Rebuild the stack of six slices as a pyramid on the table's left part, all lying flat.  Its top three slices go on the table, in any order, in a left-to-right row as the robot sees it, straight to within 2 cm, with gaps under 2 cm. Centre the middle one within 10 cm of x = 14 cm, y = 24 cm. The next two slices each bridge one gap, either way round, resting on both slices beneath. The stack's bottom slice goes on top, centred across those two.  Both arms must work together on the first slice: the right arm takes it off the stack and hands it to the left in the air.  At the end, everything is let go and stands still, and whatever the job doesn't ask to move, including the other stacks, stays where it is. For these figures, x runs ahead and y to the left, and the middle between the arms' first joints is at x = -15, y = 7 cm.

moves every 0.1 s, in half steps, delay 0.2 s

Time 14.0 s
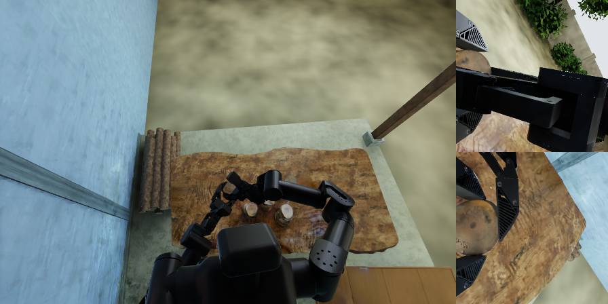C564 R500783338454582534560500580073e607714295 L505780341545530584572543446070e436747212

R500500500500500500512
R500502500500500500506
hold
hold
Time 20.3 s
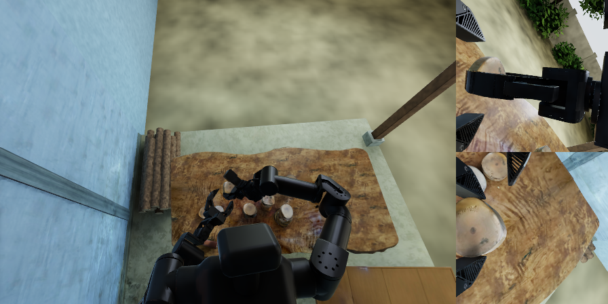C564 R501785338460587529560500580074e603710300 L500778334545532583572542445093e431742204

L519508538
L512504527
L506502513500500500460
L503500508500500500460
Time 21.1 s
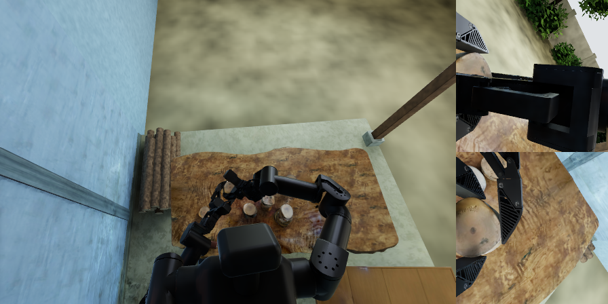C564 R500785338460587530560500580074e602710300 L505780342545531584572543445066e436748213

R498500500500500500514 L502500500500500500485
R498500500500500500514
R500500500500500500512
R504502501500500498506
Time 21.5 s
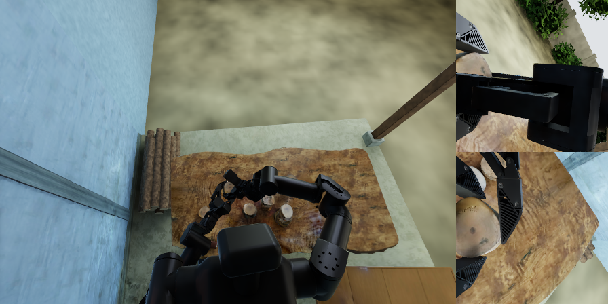C564 R500784338460587530560500580081e602710300 L505780342545531584572543445066e436748213

R504502499
hold
hold
hold
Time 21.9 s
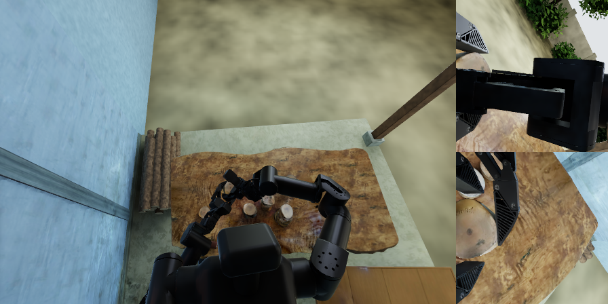C564 R500784338460587530560500580087e602710300 L505780342545531584572543445066e436748213

R506492497 L493514505
R509482495 L487530510
R518464486 L460546499497500496490
R528450480 L440552488493502493490
R550464469 L409564466487502490490
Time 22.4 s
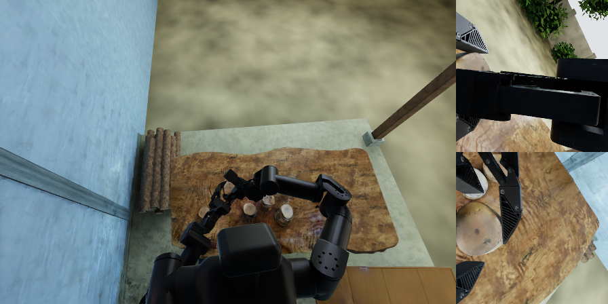C564 R502781336461587529560500580087e605708299 L503784343546529584573541445066e434747213

R569486457 L393564449484504486490
R580524445493494491511 L379570441482504486490
R575546444488488483511 L379570439482504484490
R566564453487484476509 L381568439482504484490
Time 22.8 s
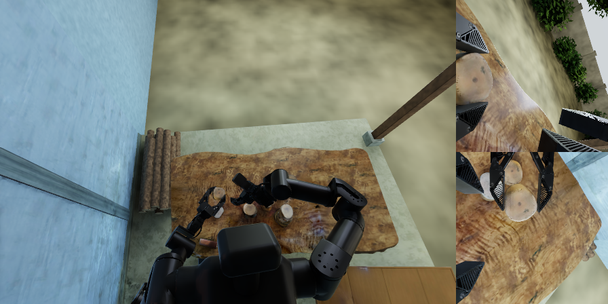C564 R515779327462589527558500581088e614705294 L484795335552531579575527440066e425742210

R561574456484482472500 L381568441482504486490
R552570465484484474500 L386564444484504486490
R546562470487486477500 L390560446484504486490
R535548477490488483500 L412558461487502490490
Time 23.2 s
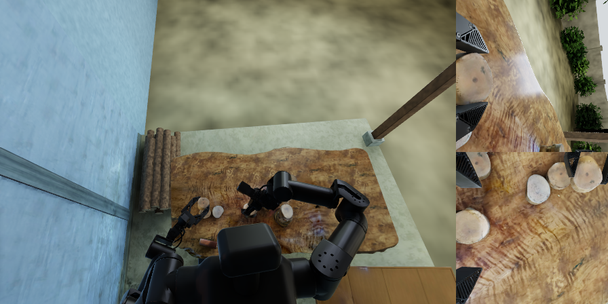C564 R528793318477596513548500588098e614705294 L462806323560532573575510434066e417738209

R530540480492492485500 L434556476491500493490
R519526489495494491500 L466542490495500495490
R511516492497496494500 L488532500
R504506499 L501512504
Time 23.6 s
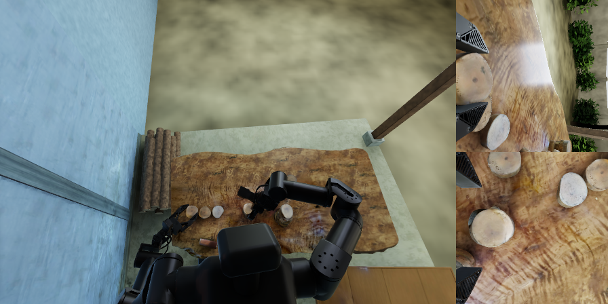C564 R534801314486599506542501591098e611706296 L449817317563534570574501433066e416739212

hold
hold
hold
hold
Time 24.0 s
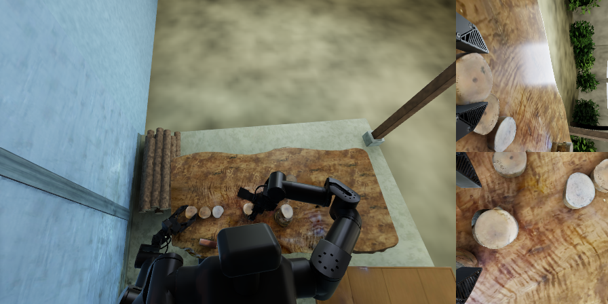C564 R535802314487599506541500591098e609707297 L449819317563534570574500433066e418741215

R494514503498500498495 L500506498
R489526508497500496495 L497514496
R485552510497500492500 L498520498
R483570508495500493500 L498518500
R488564500 L500516500
R497550496 L500514500
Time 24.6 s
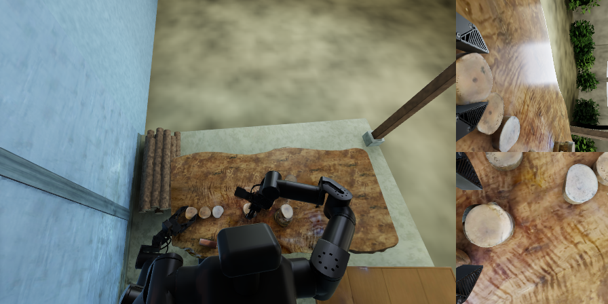C564 R532811316491600504541500591093e605710298 L448822317563534570574500433066e419742217

R501534496 L500512500
R501524496 L500508502
R498514498500500500461 L500506502500500500516
R499508496500500500462 L500502500500500500516
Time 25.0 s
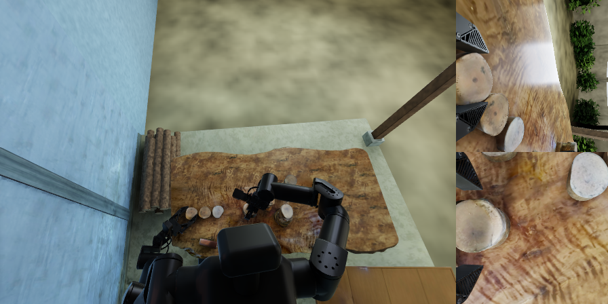C564 R532818316492600503541501591093e601713299 L448824317563534570574500433066e421744219

R500504498500500500467 L500502500500500500514
R500502500500500500484e499492506 L500502498500500500506
R500502500500500500486e499492506
R500502500500500500486
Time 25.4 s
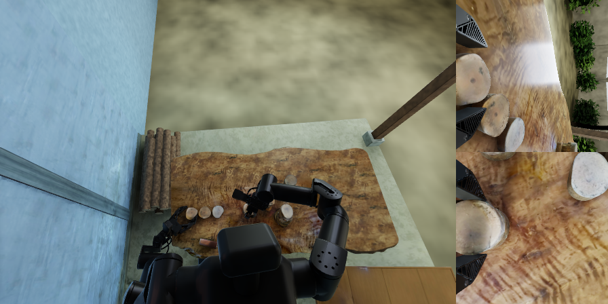C564 R531819316492600503542501591069e600714299 L448824317563533570574501433081e421744219

R500500500500500500486
hold
R500484500 L497484496
R500466500 L493466493
R478428517505504507490 L497442490503500504500
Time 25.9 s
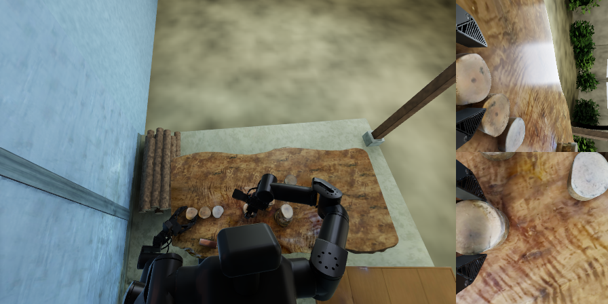C564 R532819315493600502542501591069e601712300 L449824317563533570574500433081e420742217

R458402534510508515490 L509430489503498506500
R429400558517512524490 L552420495509498511518
R411412572520516532490 L587418503512498517518
R404420569519518534490 L608412508514498518514
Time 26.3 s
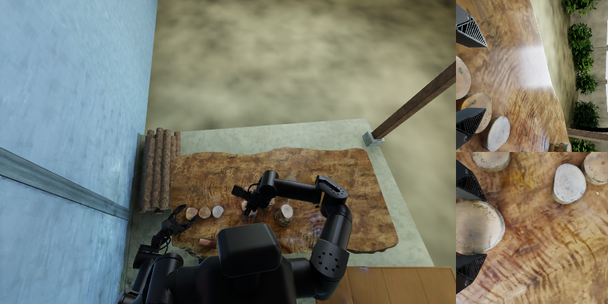C564 R524803321484598509546500589069e603709300 L451811318560534573576507435084e415736208

R410424564518518532490 L609410514516498518506
R424438550516514526490 L609410514516496516500e535498459
R435448541513510523490 L611408516516496516500e546508466
R457464526508506515490 L609406518518494516500
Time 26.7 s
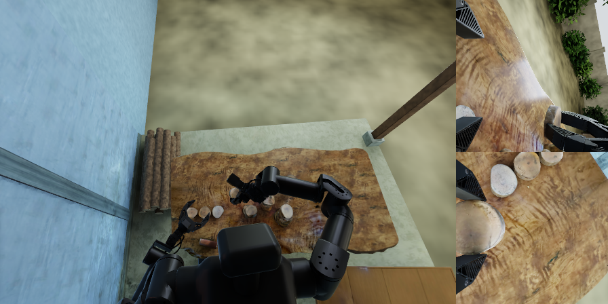C564 R507789334466591524557500582069e604708300 L472794321553535578574525438099e417733199

R472476516505504509490 L608408520518496514500
R485488506 L592432528513498508500
R492492501 L578448540511498507500
R496494499 L557480553506498503500
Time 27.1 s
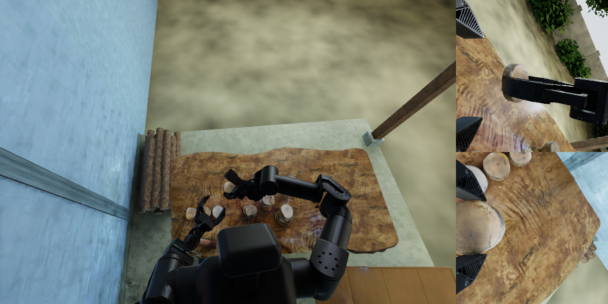C564 R501784338460587529560500580069e603709300 L492779325547532582572540444099e426737198

R496494501 L548496562
R496496501 L532512562
R496496501 L527508555
R496496501 L517506540
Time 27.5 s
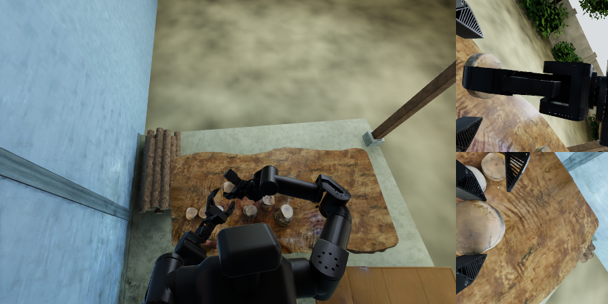C564 R501784338460587529560500580069e603709300 L502779335545531584572542445099e433744205

R498496500 L512504529
L506502515500500502460
L503500508500500502460
L500498502500500500463
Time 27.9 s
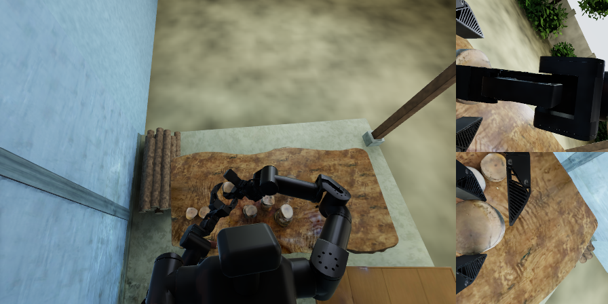C564 R500784338460587529560501580069e603709300 L505780341545531584572543445095e436747210

L500498502500500500480e489500508
L502500500500500498484e489500506
L502500500500500500484
L500500500500500500484
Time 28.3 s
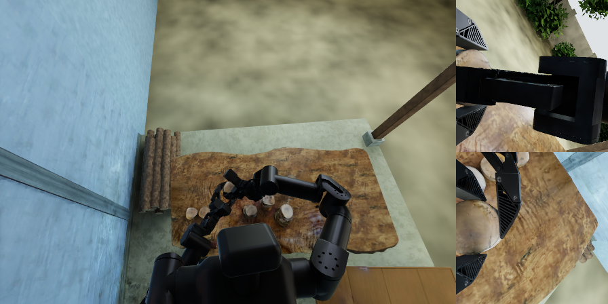C564 R500784338460587530560500580069e603709300 L505780341545531584572543445074e436747211

hold
R500500498498500500514
R500500498498500500514
R500500500500500500512
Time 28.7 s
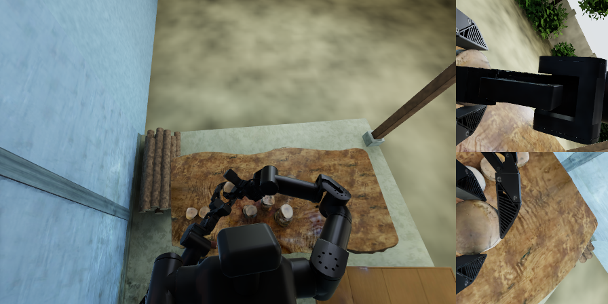C564 R500784338460587529560501580070e603709300 L505780341545531584572543445074e436747212

R502502502502500498505
hold
hold
hold
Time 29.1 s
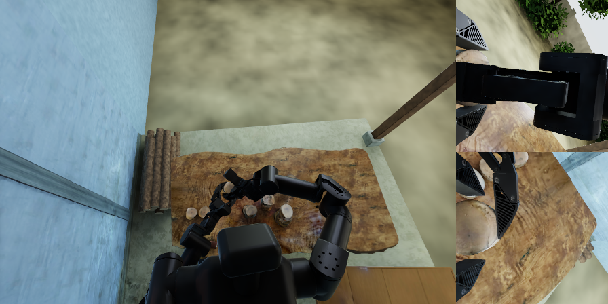C564 R500783338460587529560501580082e603709300 L505780341545531584572543445074e435747212

hold
R507484495 L495516505
R515466490 L487532508
R541456474 L466552490493500493490
R567458459 L450560472488502487490
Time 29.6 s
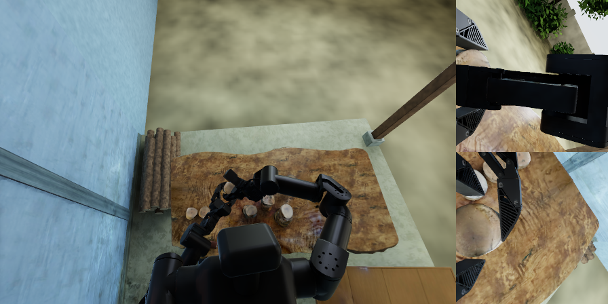C564 R502781336460587529560501580082e606708299 L504783341546530584572543445074e434747212

R589504442495494491515 L428576443479506481490
R600546432489488481515 L417582422474508473490
R594582433482482472513 L410586415473506475490
R583598439479478464506 L414586414473506475490
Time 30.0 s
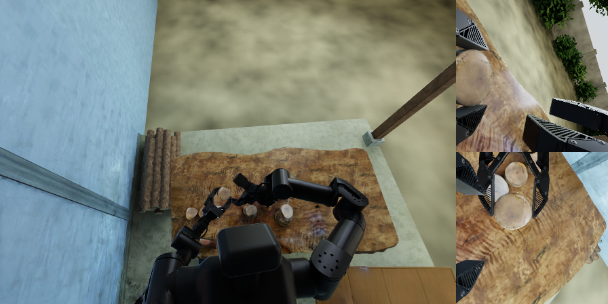C564 R518781326465590525556500583092e614705295 L493794332554531578575523438074e428744209

R565588455482480468500 L433576432479504481490
R552572465484484474500 L447574450484502488490
R535548477490490483500 L474552473491502493490
R520530485494494489500 L487536494
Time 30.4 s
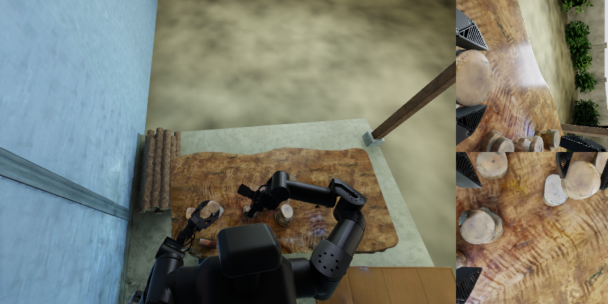C564 R532798315483598508544500590098e613705295 L480809319562534571574502433074e423740206

R509514495497498494500 L498514502
R502506498 L502504500
hold
hold
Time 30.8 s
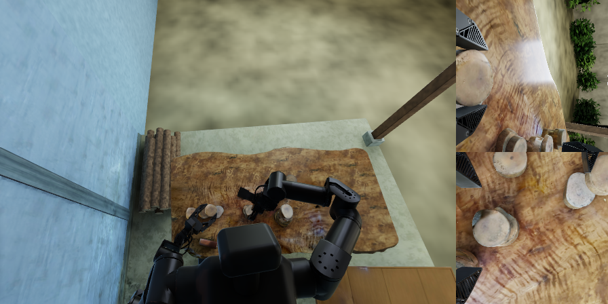C564 R535802314488599505542500591098e610707296 L478814318562534570575501433074e423741207

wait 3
R502520500500500498500 L502508498
R502538500497500494500 L502516498
R501570492495500493500 L500520500
R499590494497500494500 L500518502
R502584488 L500516502
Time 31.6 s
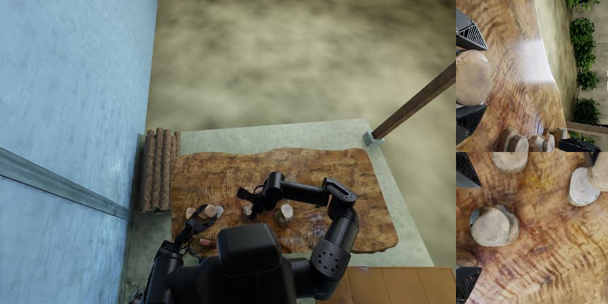C564 R535809315491599505542499591098e608710297 L478816317563534570574500433074e424742208

R503566490 L500514502
R501544494 L500510502
R499530494 L500508502
R499516496498500500460 L500506502500500500516
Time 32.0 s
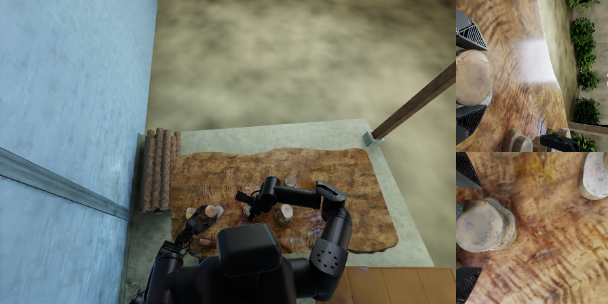C564 R535822314492600504542500591098e604714296 L478819317563534570574501433074e426743210

R500508498498500500460 L500504502500500500516
R500502500500500500464 L500502502500500500514
R498500500500500500480 L500502500500500500506
R498500498500500500485
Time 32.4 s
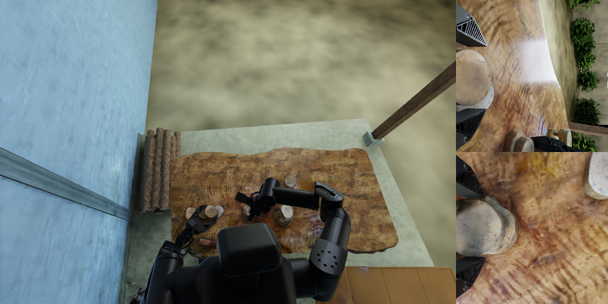C564 R535825313492600503542501591072e603716296 L479819318563534570574500433087e426743210

R500500498500500500485
R500500500500500500485
hold
R500486500 L497486496
R500470500 L493470493
R484436514505502505490 L491448491502500502500
